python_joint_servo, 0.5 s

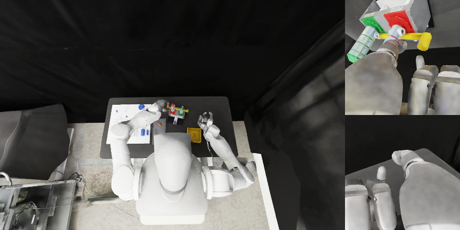R joints 13 -50 69 110 85 -22 31, 494 -290 198, 96 -28 4, -24 -73 65, 24, tips -40 -79 197, -37 -108 195, -19 -77 100, 0 -79 94, 19 -84 81. L joints 85 -23 -16 65 -71 -7 -19, 583 36 133, 9 -40 -91, 99 15 4, 30, tips -44 79 196, -41 116 197, -17 76 101, 2 78 95, 22 81 85. Camera 48 -4 1268, 37 0 -93, -1 -100 -1
right.servo_j([0.226, -0.869, 1.199, 1.914, 1.490, -0.385, 0.534])
right.gripper.move(0.024)
right.move_thumb(-0.040, -0.079, 0.197)
right.move_index(-0.037, -0.108, 0.195)
right.move_middle(-0.019, -0.077, 0.100)
right.move_ring(0.000, -0.079, 0.094)
right.move_little(0.019, -0.084, 0.081)
left.servo_j([1.488, -0.405, -0.283, 1.130, -1.243, -0.121, -0.327])
left.gripper.move(0.030)
left.move_thumb(-0.044, 0.079, 0.196)
left.move_index(-0.041, 0.116, 0.197)
left.move_middle(-0.017, 0.076, 0.101)
left.move_ring(0.002, 0.078, 0.095)
left.move_little(0.022, 0.081, 0.085)

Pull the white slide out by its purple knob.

right.gripper.move(0.026)
left.servo_j([1.718, -0.668, -0.627, 1.507, -1.436, -0.175, 0.083])
left.gripper.move(0.033)
